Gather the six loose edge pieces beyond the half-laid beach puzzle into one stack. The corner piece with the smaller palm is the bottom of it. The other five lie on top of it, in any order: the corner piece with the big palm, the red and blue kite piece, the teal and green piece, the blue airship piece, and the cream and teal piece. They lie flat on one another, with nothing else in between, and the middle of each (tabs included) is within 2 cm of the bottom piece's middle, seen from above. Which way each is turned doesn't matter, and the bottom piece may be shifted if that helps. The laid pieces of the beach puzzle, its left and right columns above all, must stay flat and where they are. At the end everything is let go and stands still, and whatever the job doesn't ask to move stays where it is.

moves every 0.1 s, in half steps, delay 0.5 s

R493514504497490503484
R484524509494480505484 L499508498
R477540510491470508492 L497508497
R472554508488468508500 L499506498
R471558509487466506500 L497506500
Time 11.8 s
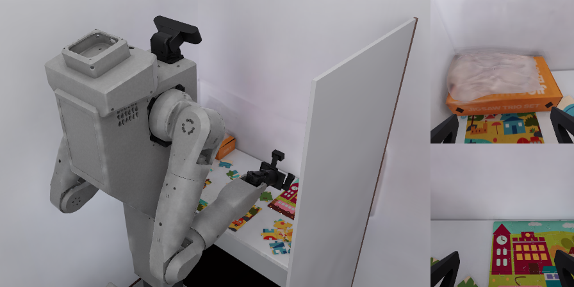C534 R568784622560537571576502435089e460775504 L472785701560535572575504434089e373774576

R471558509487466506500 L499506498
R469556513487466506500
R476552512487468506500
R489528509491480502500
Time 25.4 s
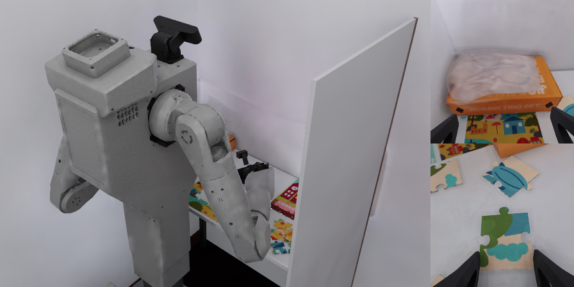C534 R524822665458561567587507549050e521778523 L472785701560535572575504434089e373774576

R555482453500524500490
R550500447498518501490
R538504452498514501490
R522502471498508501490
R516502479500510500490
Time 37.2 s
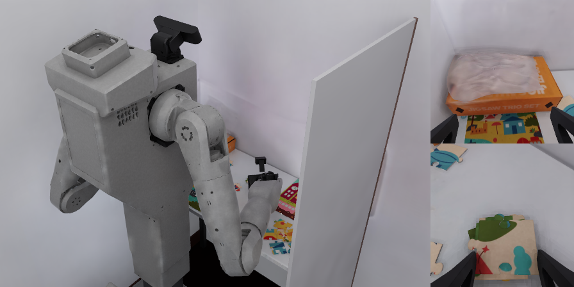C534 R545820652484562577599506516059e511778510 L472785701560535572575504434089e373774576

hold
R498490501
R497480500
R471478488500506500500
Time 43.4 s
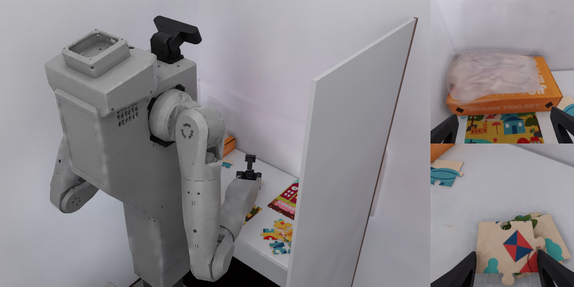C534 R536816651505562578599506489057e488781509 L472785701560535572575504434089e373774576

R511506507
R510504505500504500490
R505506503
R504504502
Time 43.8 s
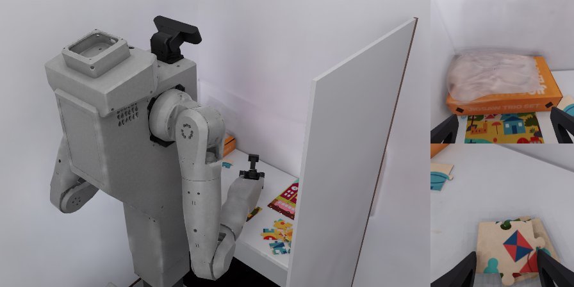C534 R539817653506562578599506487057e489781511 L472785701560535572575504434089e373774576

hold
R504498502
R504498502
hold
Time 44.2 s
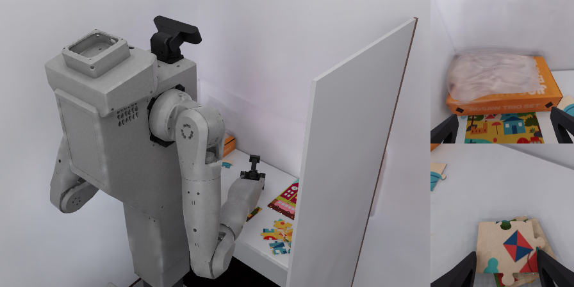C534 R540819653508563577599507485057e489782513 L472785701560535572575504434089e373774576

hold
hold
hold
hold
R500500500500502500519
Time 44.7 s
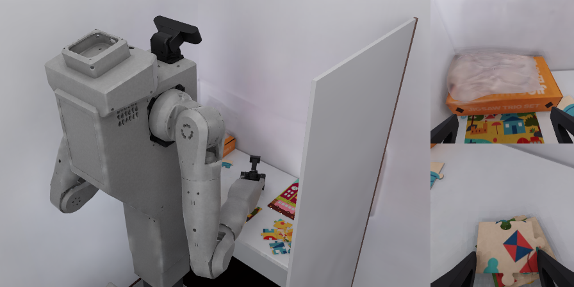C534 R541819653508563578599507485057e488782513 L472785701560535572575504434089e373774576

R500500500500502500519
R497500500500500500515
hold
hold
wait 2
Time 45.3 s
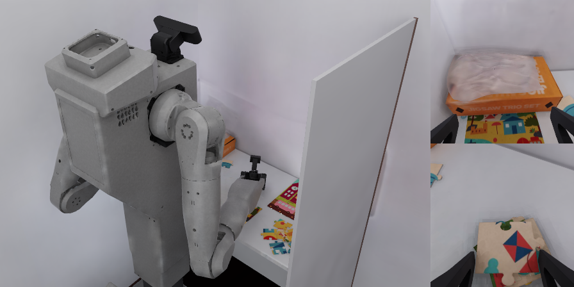C534 R541819654509562578598506484066e488782513 L472785701560535572575504434089e373774576

R498492501
R497484503
R478482524500502500500
R460482542501506502500
R443486559501506502500
R440488565
R456492553503504500500
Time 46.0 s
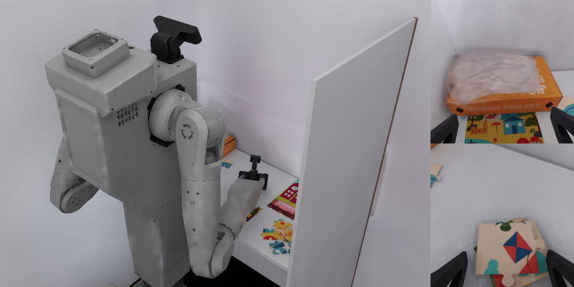C534 R541819654509562578598506484074e487782514 L472785701560535572575504434089e373774576

R462498548501506502500
R458502549500506500500
R455502549
R470496533e495502522 Le500500500
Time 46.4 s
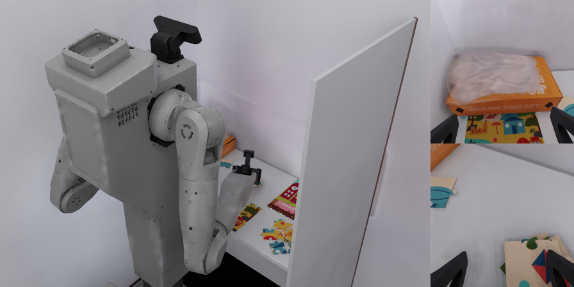C534 R533816661511562577598507481074e482783519 L472785701560535572575504434089e373774576

R496498511e521502500 Le499500498
R493504516499506498500
R492506515e515502508 Le500500500
R483500514e521502503 Le500500500
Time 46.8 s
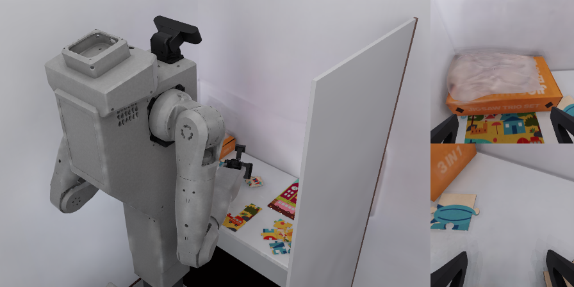C534 R525816670514562577597506478074e477784527 L472785701560535572575504434089e373774576

R475498524
R503502513e516502510 Le500500500
R488500523499502498500
R483500517e512502511 Le499500498
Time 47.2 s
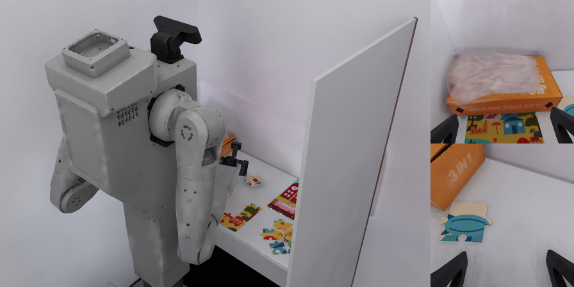C534 R522816674516562577597506475074e477784530 L472785701560535572575504434089e373774576

R486502515
R494498508e520502502 Le500500500
R496504511499504498500
R492506515
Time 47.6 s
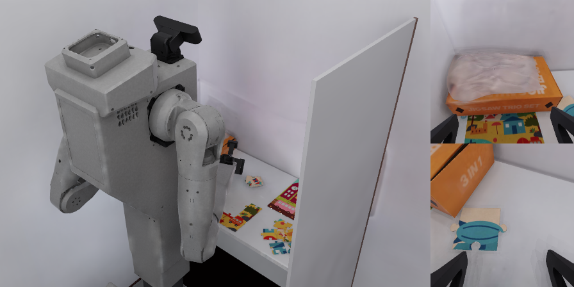C534 R519816678516562577597507475074e479784532 L472785701560535572575504434089e373774576

R489504512e509500508 Le500500500
R483500514
R493500514502502499500
R504502507e512500505 Le500500500
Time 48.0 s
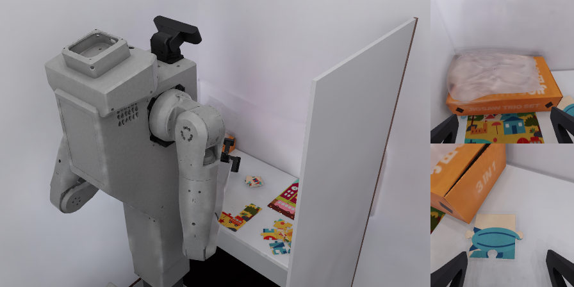C534 R515816681515562577596508475074e480785534 L472785701560535572575504434089e373774576

R497502508
R495498510
R497504508500502500500
R494508508
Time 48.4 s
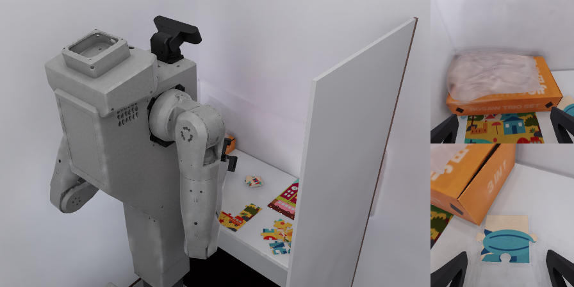C534 R512817683516562577596507474074e481785535 L472785701560535572575504434089e373774576

R494506508e512500505 Le500500500
R494504508500502500500
R500502506
R506504500
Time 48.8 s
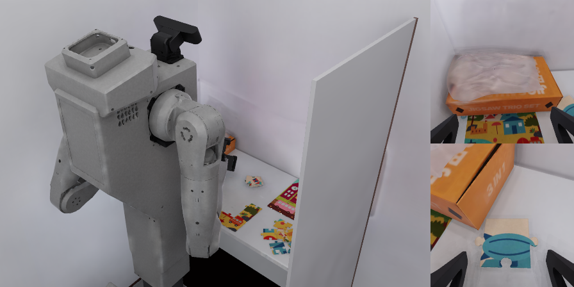C534 R512817684517562577596507473074e482785536 L472785701560535572575504434089e373774576

R504502502
hold
hold
hold
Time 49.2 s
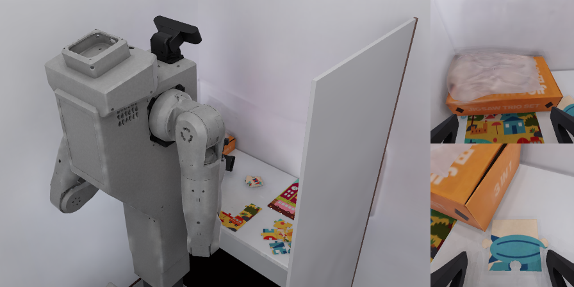C534 R510818686517562576596508472074e482785537 L472785701560535572575504434089e373774576

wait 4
R503504500
R505508503
R508512503500502500500
R507510505
R501510502
R497508503
R497506503
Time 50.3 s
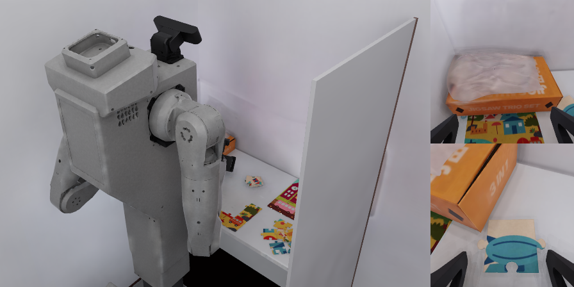C534 R511819686518562576595507471074e483785537 L472785701560535572575504434089e373774576

R497506500
R500500500
hold
hold
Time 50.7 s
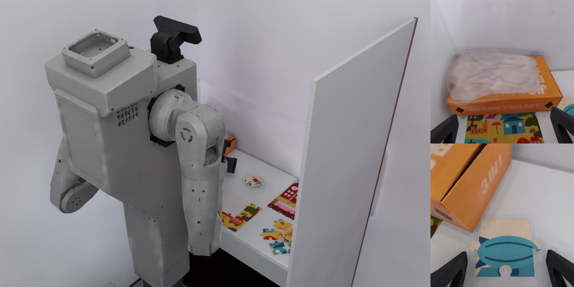C534 R512821686519562576595507470074e483785538 L472785701560535572575504434089e373774576

hold
R498502501500500500465
R498502501500500500465
R498504501500500500479
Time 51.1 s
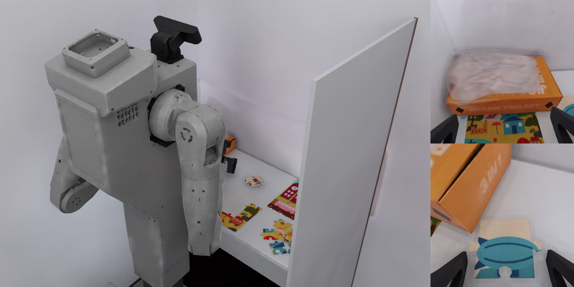C534 R512821686519562576595507470074e483785538 L472785701560535572575504434089e373774576

R499506498500500500488
R499506498500500500488
R499506498500500500488
R499494498
R497484497
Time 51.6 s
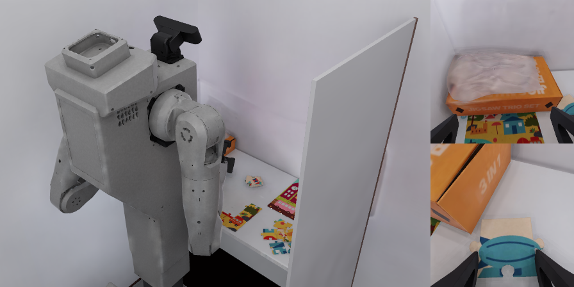C534 R513822686519562576595507470053e483785538 L472785701560535572575504434089e373774576

R514474480
R532468460
R546476443
R549496432
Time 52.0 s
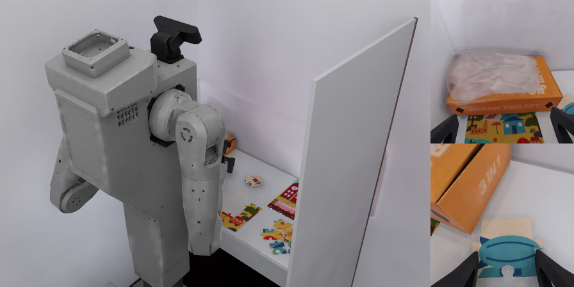C534 R513822687520561576595507470053e483785538 L472785701560535572575504434089e373774576

R537500442
R536502443
R540498442e534492445
R538498443e535490446
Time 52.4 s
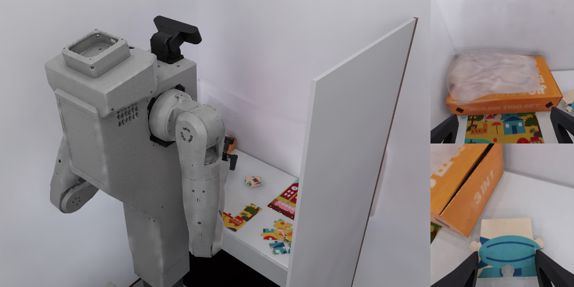C534 R517815683520561577595507470053e485785535 L472785701560535572575504434089e373774576

R542504441497500500490
R543506442
R534506447
R515506466
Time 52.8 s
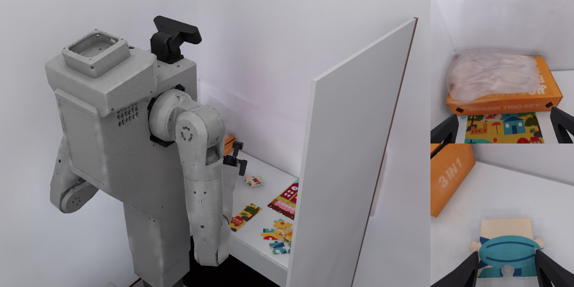C534 R526815672520561576595507470053e490784525 L472785701560535572575504434089e373774576

R513506473
R513506476
R513504476
R513506476e519490473
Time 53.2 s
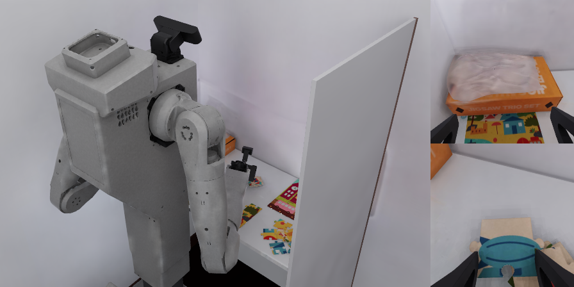C534 R535815662520562576595507469053e496782516 L472785701560535572575504434089e373774576

R507506484e517492480
R507504489500502500490
R505506490
R502508490
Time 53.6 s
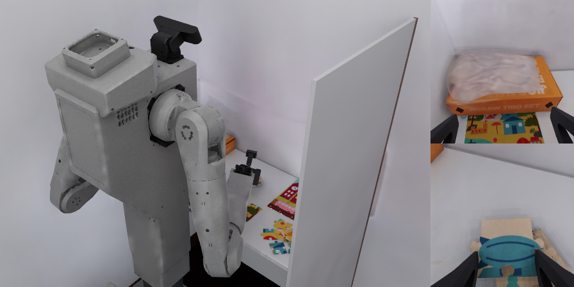C534 R538816657520562576595507469053e498781511 L472785701560535572575504434089e373774576

R499510490
R501510492
R499512493e512496490
R498510494e511496491
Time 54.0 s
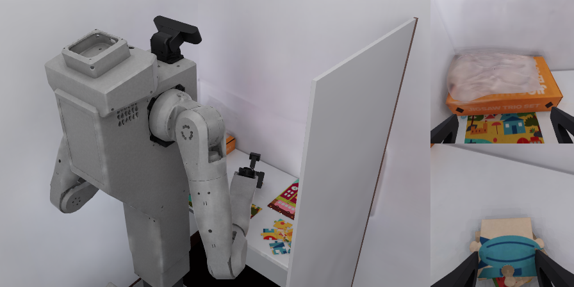C534 R541816654521562575595507469053e501780508 L472785701560535572575504434089e373774576

R500508494
R499504498
hold
hold
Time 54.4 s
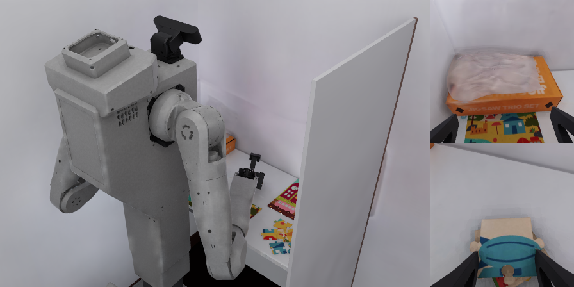C534 R541817653521562576595507468053e500779508 L472785701560535572575504434089e373774576

R500502500500500500529
R500500500500500500529
R499500498500500500521
R499500498
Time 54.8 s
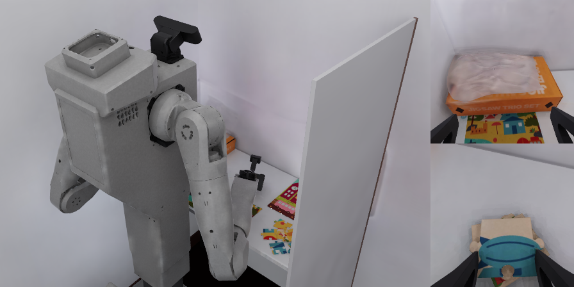C534 R542818652520562576595507469053e502779506 L472785701560535572575504434089e373774576

R500500500
hold
hold
R497488497
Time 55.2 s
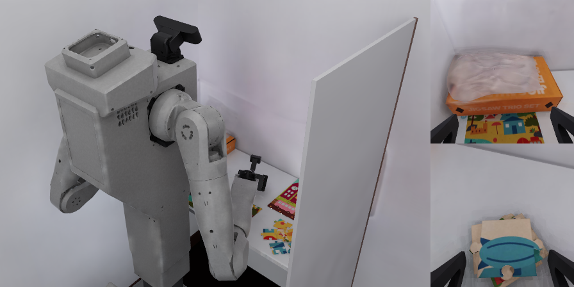C534 R542818652520562576595507469078e502779506 L472785701560535572575504434089e373774576

R496476495
R492460478504500499500
R486450459506500498500
R483454443506500498500
R482460442504500499500
R484468456504500499500
R488476471504500499500
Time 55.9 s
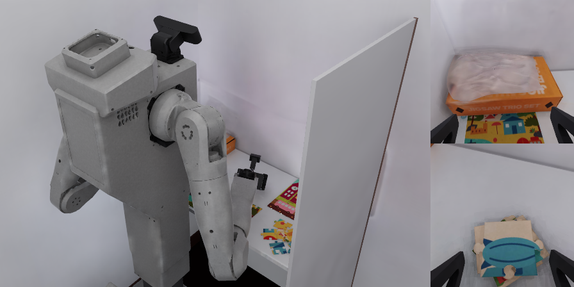C534 R541814652520561577595508469080e501778504 L472785701560535572575504434089e373774576

R495488485
R501496492
hold
hold
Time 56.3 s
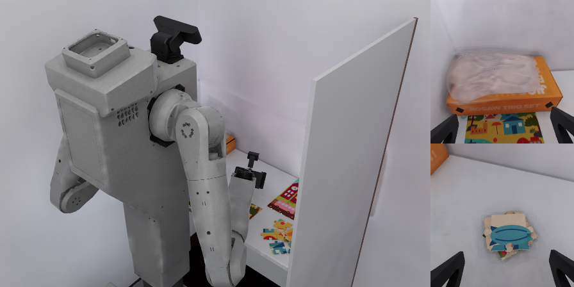C534 R538805642522558579595507469080e499775495 L472785701560535572575504434089e373774576

hold
hold
hold
hold
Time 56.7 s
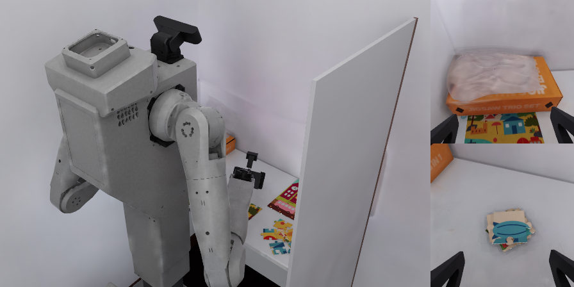C534 R537804641522557579595507469080e498773492 L472785701560535572575504434089e373774576

hold
hold
hold
hold
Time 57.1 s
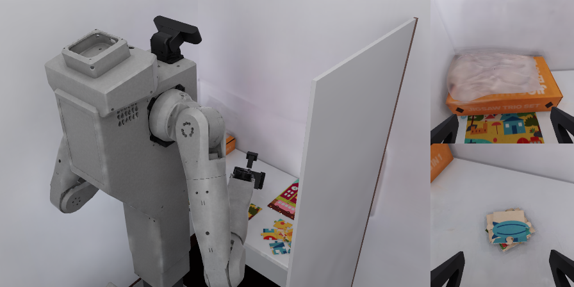C534 R537804640522557579595507469080e498773492 L472785701560535572575504434089e373774576

hold
hold
hold
hold
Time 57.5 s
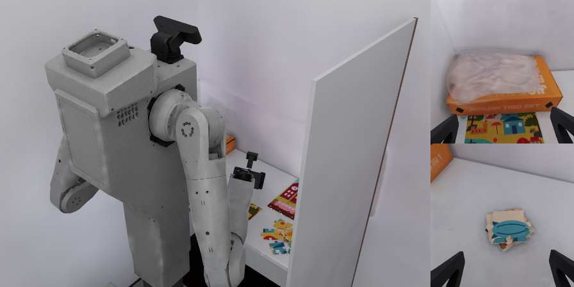C534 R537804640522557579595507469080e498773492 L472785701560535572575504434089e373774576

done
